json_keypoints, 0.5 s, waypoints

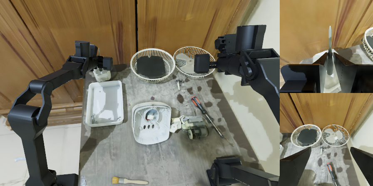R 352 -312 290, 79 -1 -61, -1 -100 1, 86. L 583 147 115, 80 -23 -55, -27 -96 1, 10. Camera -61 -6 710, 57 -5 -82, -9 -100 0
{"right": {"points": [256.9, -311.2, 363.2, 352.4, -259.5, 289.7, 351.6, -365.4, 290.4]}, "left": {"points": [487.1, 174.5, 180.8, 579.4, 132.7, 114.8, 587.5, 161.8, 114.5]}}

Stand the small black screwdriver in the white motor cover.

{"right": {"points": [256.8, -311.2, 363.4, 352.3, -259.4, 289.9, 351.6, -365.4, 290.7]}, "left": {"points": [486.9, 174.8, 151.1, 580.4, 137.7, 84.9, 585.7, 156.9, 84.7]}}
